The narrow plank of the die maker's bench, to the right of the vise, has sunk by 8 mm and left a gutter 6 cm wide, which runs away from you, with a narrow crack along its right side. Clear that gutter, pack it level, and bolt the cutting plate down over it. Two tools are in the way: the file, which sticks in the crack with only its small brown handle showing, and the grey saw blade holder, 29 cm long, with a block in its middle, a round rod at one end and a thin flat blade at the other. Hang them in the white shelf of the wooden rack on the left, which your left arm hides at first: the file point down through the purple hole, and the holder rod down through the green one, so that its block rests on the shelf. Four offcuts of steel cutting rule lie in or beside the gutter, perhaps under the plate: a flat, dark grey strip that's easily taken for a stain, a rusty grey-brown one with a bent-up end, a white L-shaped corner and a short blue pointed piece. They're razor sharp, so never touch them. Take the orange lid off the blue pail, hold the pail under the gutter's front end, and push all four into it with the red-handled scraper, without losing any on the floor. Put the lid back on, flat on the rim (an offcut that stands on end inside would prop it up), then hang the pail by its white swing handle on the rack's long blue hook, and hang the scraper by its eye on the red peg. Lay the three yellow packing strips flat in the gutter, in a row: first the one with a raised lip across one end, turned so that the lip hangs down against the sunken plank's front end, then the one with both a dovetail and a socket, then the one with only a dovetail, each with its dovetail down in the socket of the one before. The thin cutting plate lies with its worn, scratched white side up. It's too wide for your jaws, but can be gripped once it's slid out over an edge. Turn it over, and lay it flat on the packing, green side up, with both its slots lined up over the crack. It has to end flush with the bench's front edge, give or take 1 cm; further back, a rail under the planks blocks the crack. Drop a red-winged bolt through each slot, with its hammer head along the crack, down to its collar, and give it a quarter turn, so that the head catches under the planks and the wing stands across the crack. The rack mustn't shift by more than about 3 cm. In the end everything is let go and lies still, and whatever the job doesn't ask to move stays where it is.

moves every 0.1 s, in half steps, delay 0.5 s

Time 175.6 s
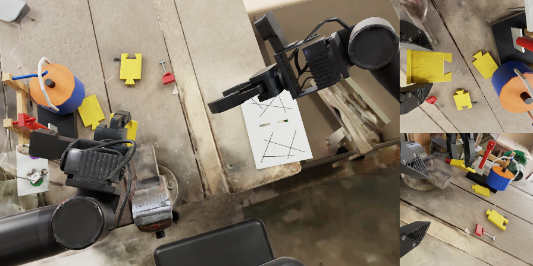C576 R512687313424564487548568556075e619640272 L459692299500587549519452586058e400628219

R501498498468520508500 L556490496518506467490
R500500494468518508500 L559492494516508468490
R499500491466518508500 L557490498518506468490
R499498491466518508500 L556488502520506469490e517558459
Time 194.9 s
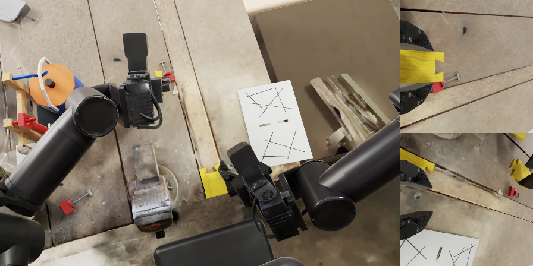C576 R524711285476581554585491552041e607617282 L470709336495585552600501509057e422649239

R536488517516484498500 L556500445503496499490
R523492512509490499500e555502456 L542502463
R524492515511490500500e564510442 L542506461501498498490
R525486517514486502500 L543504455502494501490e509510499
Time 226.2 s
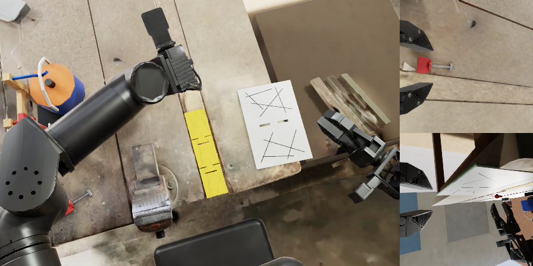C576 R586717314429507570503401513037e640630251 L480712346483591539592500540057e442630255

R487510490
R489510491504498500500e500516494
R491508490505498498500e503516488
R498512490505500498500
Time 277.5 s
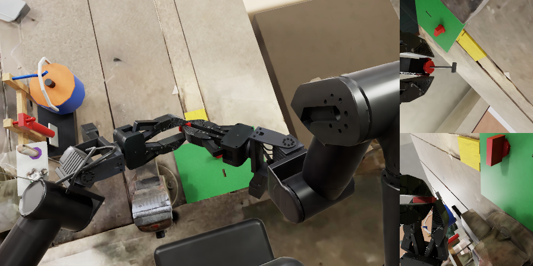C576 R494693300418542539444455431010e558589281 L494693300579545542499432573034e406665195

hold
L499500502500500500522
L500500500500500500522
L500502500500500500519
L500502500500500500508
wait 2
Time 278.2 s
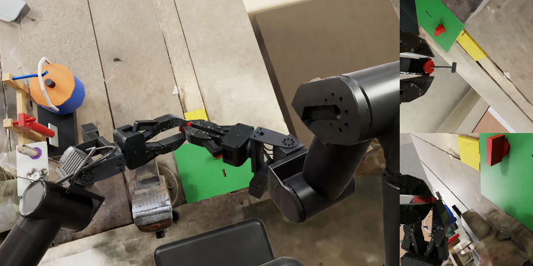C576 R494693300418542539444455431010e558589281 L495693300579545542499432573035e406665195

hold
hold
hold
hold
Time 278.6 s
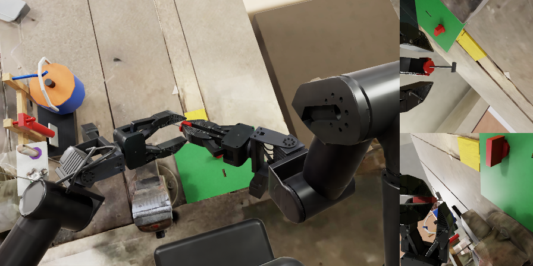C576 R495693300418542539444455431010e558589281 L494693300579545543499432573054e407665194

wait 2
L475486487
L453472473
L461480484
R513492490490504487492 L479488493502498501500
R526482480480508474492e540396452 L484484496502500505500e516520487
R526462480481508473492e560378434 L480472511507500514500e522528500
R527458488485510474492 L486466527511498515500
R525462482485510474492 L485460541515500521500
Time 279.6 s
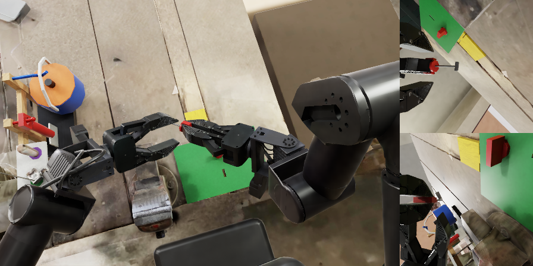C576 R495693300418542539444455431010e559587280 L489690298579545542500431573054e407666191

R524466480483508473492e568430431 L478456552519502527500e516508550
R526474480483508473492e574454449 L477466560520502530500e522512555
R524476484484508476492 L478476567521500526500
R526488479483508473492 L477496564519502527500
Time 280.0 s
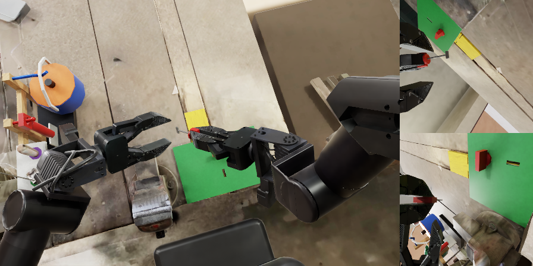C576 R502691295432565535430458442010e567570270 L485687299574550544505429570054e410669191

R527494481481508473492e534496491 L477512560518502529500
R527502481481508473492e536512513 L478524558518502529500
R525508478480510474492 L480534552516502529500
R524516475479510472492 L490522528508500517500
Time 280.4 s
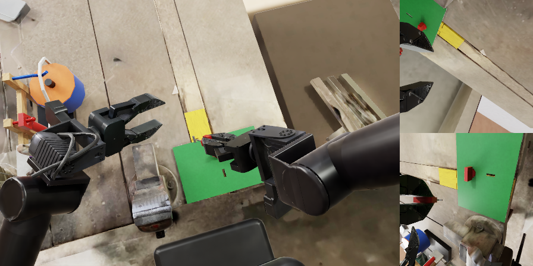C576 R510689289451582528418467453010e577559259 L480682310563558551522423560054e412670199

R525522478479508472492e493528538 L500504506
R524526480479508472492e498540551 L502496501
R519530475479510474492
R508520486487506486492
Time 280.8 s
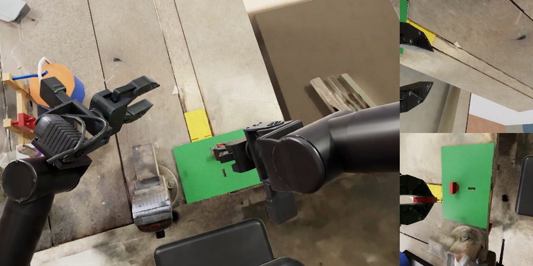C576 R516689285469593520410478462010e581558258 L475686321552563558537423551054e413668206

R503520493492502492492e506532533
R502524494495502491492e512540538
R497518492494502498492
R494516493
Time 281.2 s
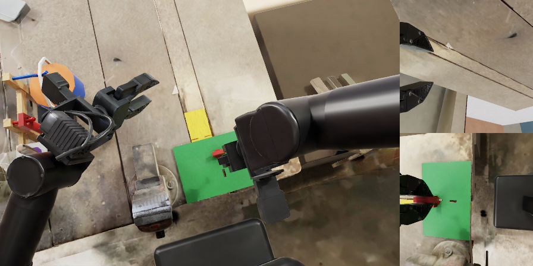C576 R523694279494600505404496472010e579563265 L474688323549564559541423549054e413668208

R494516500
R494518498e510528524
R494516498e514530523
R492516492
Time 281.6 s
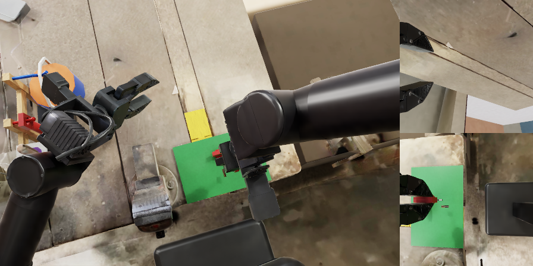C576 R524698278500600502404500473010e578568270 L475688323549564559541423549054e413668208

R495516496
R497514497
R497508497e505518513
R498504499e509514510
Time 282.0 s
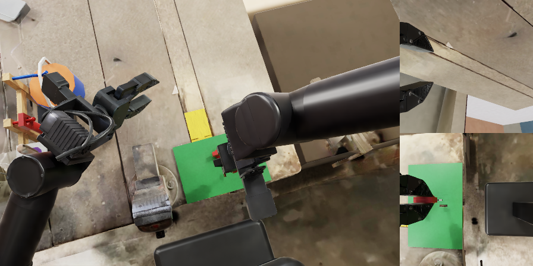C576 R523701278499600501404500474010e578572273 L475688323549564559541423549054e413668208

R496502498
hold
hold
hold
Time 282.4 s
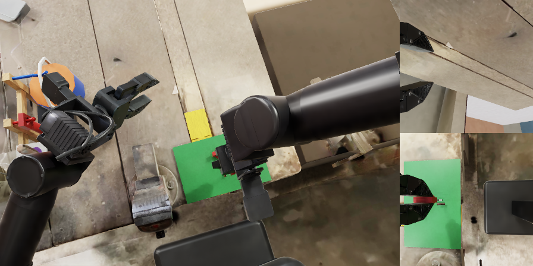C576 R523704278499600501404500474010e578574275 L475688323549564559541423549054e413668208

R494502500
R490506498
R488510497
R488510497e499520513
R492506499e504518510
R496502498
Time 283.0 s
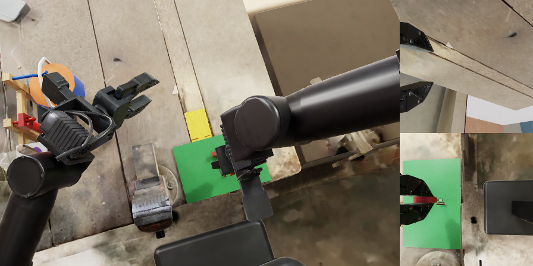C576 R522704278499600501404499474010e579576276 L475688323549564559541423549054e413668208

R498504499
R500510500
R500512500
R500512500
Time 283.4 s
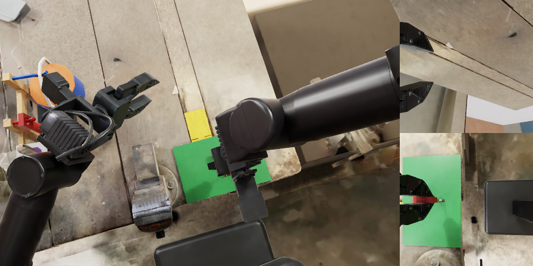C576 R520706277499600501404500473010e578578277 L475688323549564559541423549054e413668208

R500512500e508522512
R501514498e510524513
R498512495
R499512497
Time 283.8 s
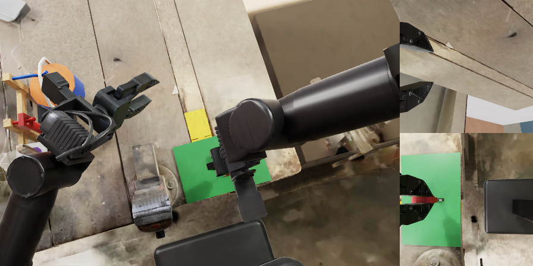C576 R520707277499600501404499474010e578579278 L475688323549564559541423549054e413668208

R500514500
R500512500
R500514500e505518509
R500516500e506522511
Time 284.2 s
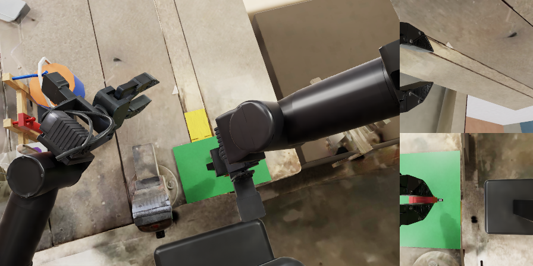C576 R520709277499600501404499474010e579582280 L475688323549564559541423549054e413668208

R501514498
R501512498
R500514500
R500514500
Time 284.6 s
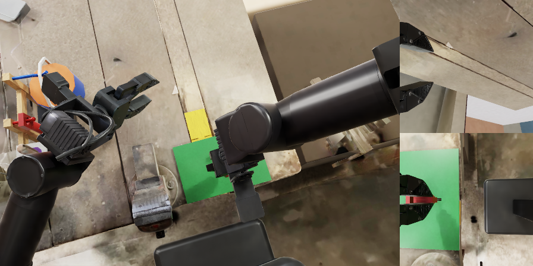C576 R520711277499600501404499473010e579584281 L475688323549564559541423549054e413668208

R500514500
R500514500
R501514498e505520509
R501514498e507522509
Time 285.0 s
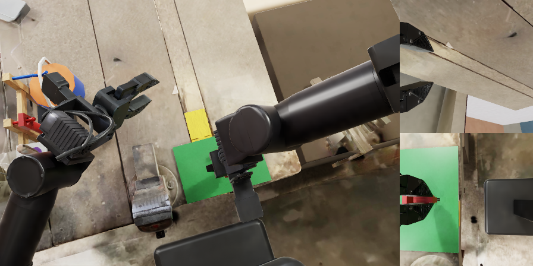C576 R520714277499600501404499474010e579587282 L475688323549564559541423549054e413668208

R499514497
R500512500
R500512500
R500514500
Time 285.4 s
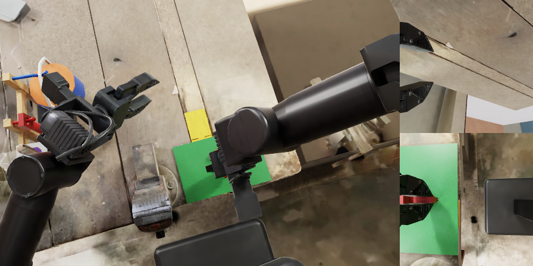C576 R520717278499600501404500473010e578589283 L475688323549564559541423549054e413668208

R501514498
R501508498
R500500500
hold
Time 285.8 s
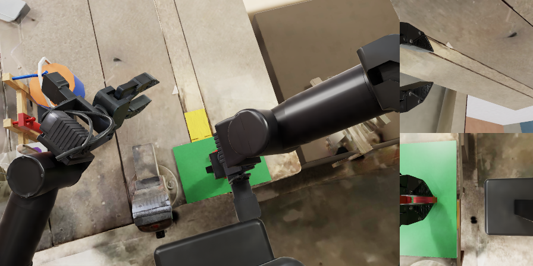C576 R520719277499600501404499474010e579592284 L475688323549564559541423549054e413668208

R500498500
hold
R500500500500536500492
R500500500500572500492
R502500494499582502492
R501500492497582501492
R499500493497582501492
R497500492499580502492e520570515
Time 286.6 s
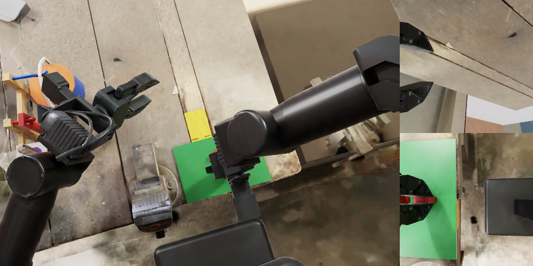C576 R519720278499600501401499485010e579594285 L475688323549564559541423549054e413668208

R497500492499580502492e520590515
R496502490497582503492
R494502489495582502492
R493502491495584502492
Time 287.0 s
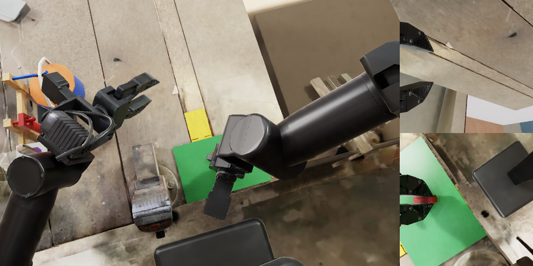C576 R520720278500600501411499546010e583601287 L475688323549564559541423549054e413668208

R493502491495550502492
R492502492495520502492
R493502495e498498499
Re499488502
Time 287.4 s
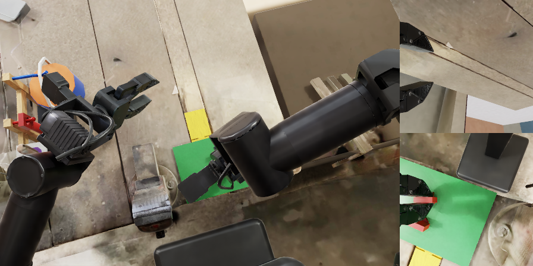C576 R520720279500600503453498588010e586618288 L475688323549564559541423549054e413668208

hold
hold
hold
R497500497500500500522
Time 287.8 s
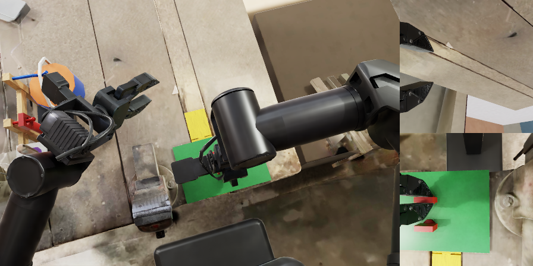C576 R520720278500600500474500597010e586631288 L475688323549564559541423549054e413668208

R499500497500500500522
R500500500500500500518
R502500501500500500507
hold
hold
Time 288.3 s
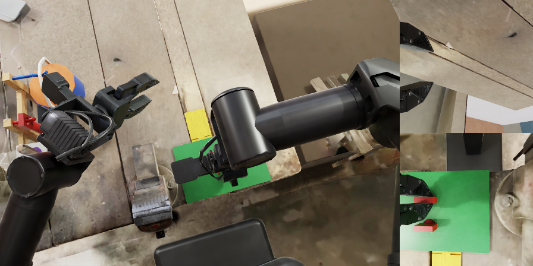C576 R520720278500600500474500597012e586630288 L475688323549564559541423549054e413668208

hold
hold
hold
hold
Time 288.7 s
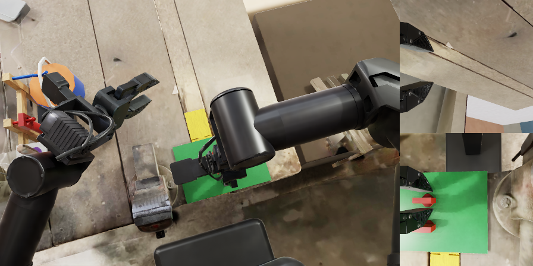C576 R519720277499600500474500596030e585629288 L475688323549564559541423549054e413668208

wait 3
R501468503
R501438503501500503500
R502440516502504512511
R512458523500508515511e565448491
R528464527499512523508e605448473
R538460538498514530500
R545460537498516532500
R543462531496516531500
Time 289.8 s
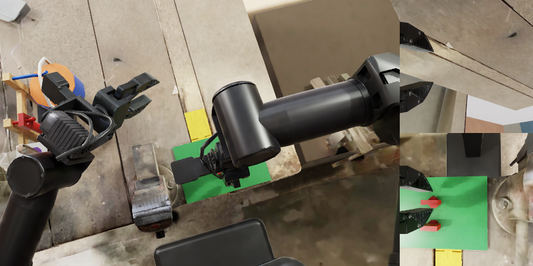C576 R520713277498600499474500597031e589626288 L475688323549564559541423549054e413668208

R543464531496516531500
R542464533496518531500
R543464531495518533500
R542464533495518533500
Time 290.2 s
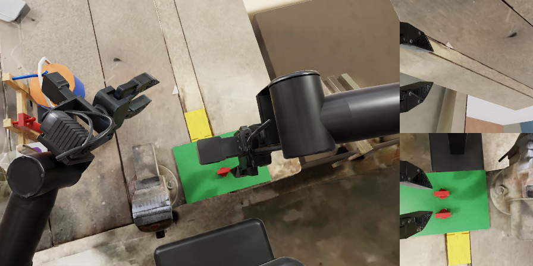C576 R526704284476597498484498599040e612619278 L475688323549564559541423549054e413668208

R529482519495512517500
R512498507498504504500
hold
hold
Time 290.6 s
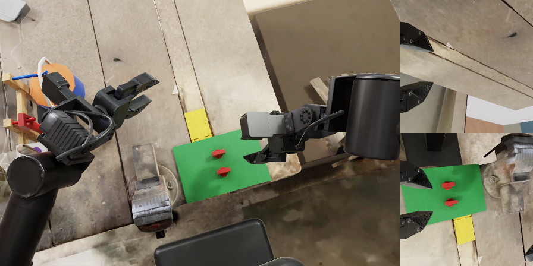C576 R533696291454589499495498600040e633619262 L475688323549564559541423549054e413668208

hold
hold
hold
hold
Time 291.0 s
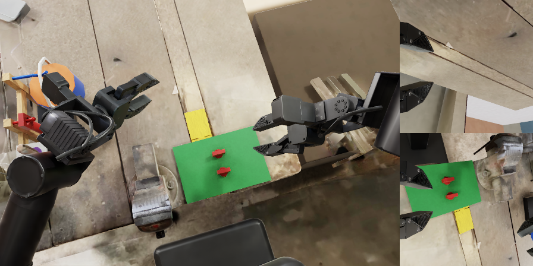C576 R537693293447585500500500600040e640619252 L475688323549564559541423549054e413668208

hold
hold
hold
hold
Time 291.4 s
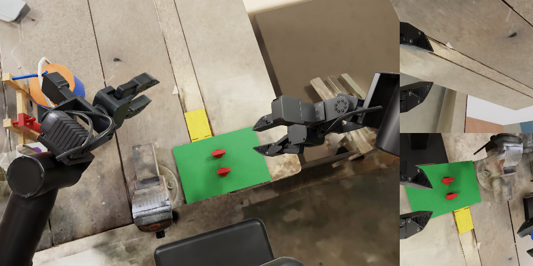C576 R537693293447585500500500600040e640619252 L475688323549564559541423549054e413668208

hold
hold
hold
hold
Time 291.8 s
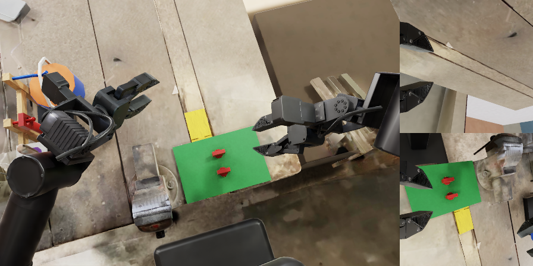C576 R537693293447585500500500600040e640619252 L475688323549564559541423549054e413668208

done
